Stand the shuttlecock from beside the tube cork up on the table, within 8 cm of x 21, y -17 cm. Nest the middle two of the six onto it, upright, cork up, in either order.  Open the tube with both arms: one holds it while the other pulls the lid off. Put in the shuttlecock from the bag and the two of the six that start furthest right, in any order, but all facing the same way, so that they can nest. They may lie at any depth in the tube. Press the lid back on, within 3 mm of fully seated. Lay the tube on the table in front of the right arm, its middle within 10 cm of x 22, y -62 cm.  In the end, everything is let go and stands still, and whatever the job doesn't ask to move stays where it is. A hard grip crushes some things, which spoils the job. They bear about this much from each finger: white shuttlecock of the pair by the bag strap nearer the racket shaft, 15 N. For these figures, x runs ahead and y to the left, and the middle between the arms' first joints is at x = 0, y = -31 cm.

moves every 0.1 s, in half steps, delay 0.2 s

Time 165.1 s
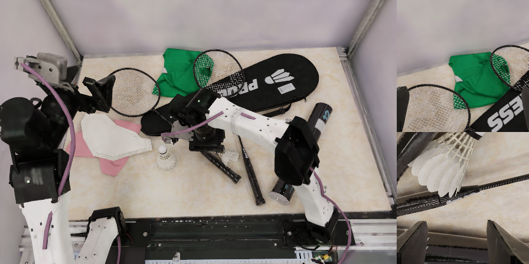C561 R508713355508599509516490598042 L435622357527492596596502473086

R503530505479554506500
R496536511479554506500
R489542515477552505500
R485554515474552503500
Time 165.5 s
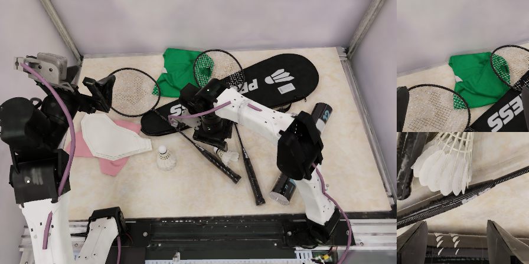C561 R511713358503600502541497591042 L435622357527492596596502473086

R483558516474552503500
R483550508478538501500
R483544506480532500500
R480540504482526502500
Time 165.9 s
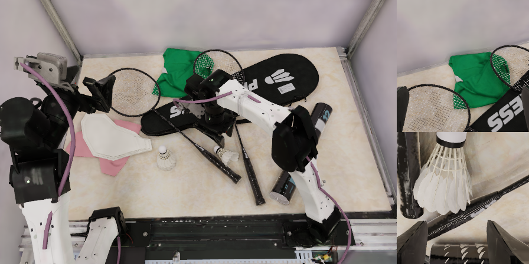C561 R510718362499600495562505578042 L435622357527492596596502473086

R481540506484526501500
R484542503484522499500
R486538501485516499500
R488536502485516499500
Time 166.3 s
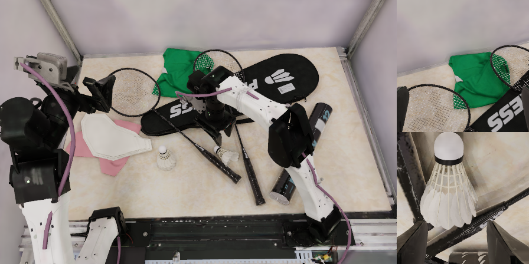C561 R508719364496600492571509570042 L435622357527492596596502473086

R488536502485516499500
R487538505484518499500
R486540503483516497500
R491538498485512497500
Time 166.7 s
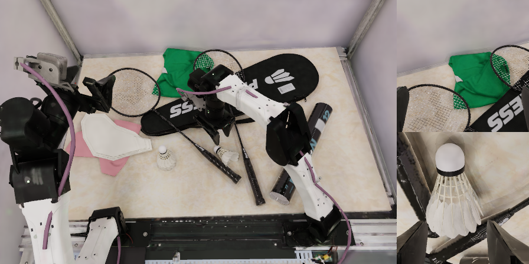C561 R507721366494599491575511565042 L435622357527492596596502473086

R494534493487508497500
R496530491487504497500
R496530491487502497500
R496530491489502496500
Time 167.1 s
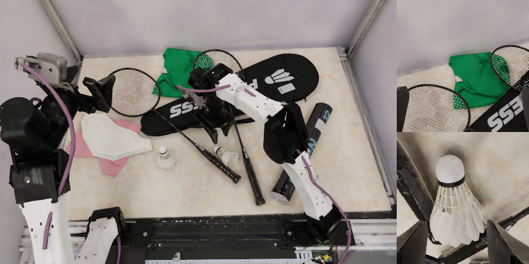C561 R506722367493599490578512561042 L435622357527492596596502473086

R496530491489502496500
R498526492489502496500
R499518494493500497500
R500504498
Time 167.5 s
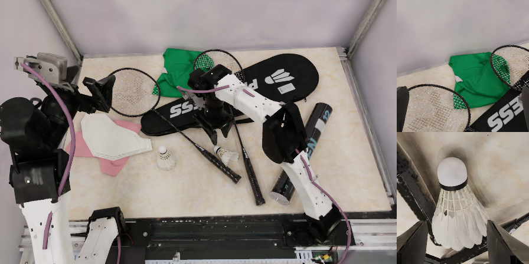C561 R506725366494599486579513560042 L435622357527492596596502473086

R500496500
R500494500
R500494500
R500494500
R500494500
R500494502
R500494500
R500494500
R500494500
R496504501502494502500
R494514499503486504500
R492528493503482504500
R492542491503482504500
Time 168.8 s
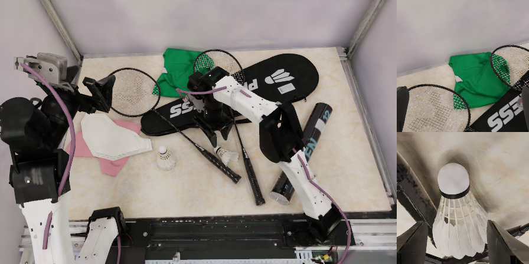C561 R506726365495599484579514560042 L435622357527492596596502473086

R492534491503484504500
R486526493505488505500
R485520495507490505500
R491522494505492505500
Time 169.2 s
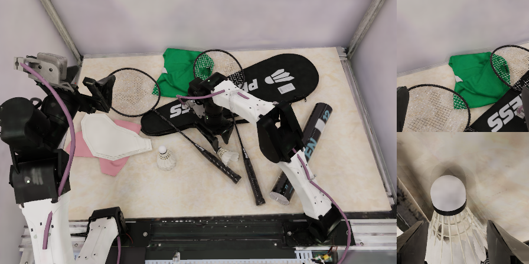C561 R507732364496598482576514564042 L435622357527492596596502473086

R492518493505492503500
R491508498507494505500
R490506500507494505500
R489506498507494505500
